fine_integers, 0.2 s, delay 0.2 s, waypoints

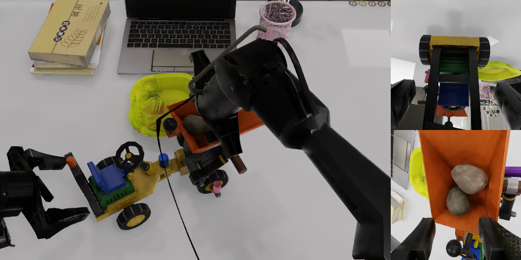R 390 -56 208, 39 22 -89, -83 -34 -45, 47. L 299 169 128, 37 -63 -68, 87 49 1, 89. Camera 6 -37 726, 56 -1 -83, -1 -100 0
39003,-5636,20823,-22612,14990,-2914,4702,29881,16907,12807,12025,20476,-5090,8853

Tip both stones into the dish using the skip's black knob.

38884,-5450,21072,-23022,14310,-3058,4642,29850,16934,12730,11997,20487,-5141,8932
